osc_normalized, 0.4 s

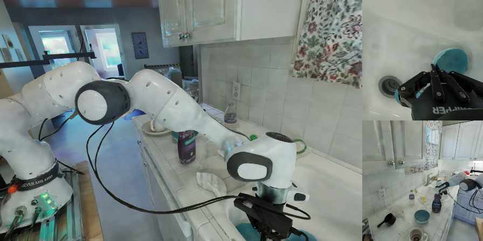R 555 -496 -101, -14 -9 -99, -21 98 -6, 4. Camera 187 -693 476, 45 80 -39, 85 -52 -8

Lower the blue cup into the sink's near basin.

[0.000, -0.004, -0.107, 0.002, -0.007, 0.000, 1.00]
